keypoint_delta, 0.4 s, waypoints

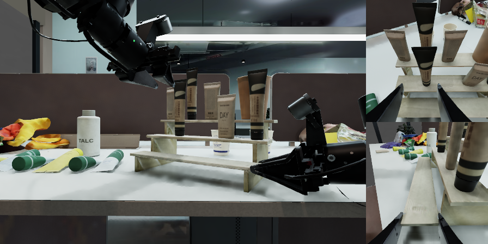R 136 77 353, -82 17 55, 56 1 83, 49. L -46 -81 461, 48 42 77, 84 1 -54, 44. Camera 116, 0 0 100, 100 0 0

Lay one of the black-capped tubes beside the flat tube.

R500500500504500506496500494 L539529550496491507503492501
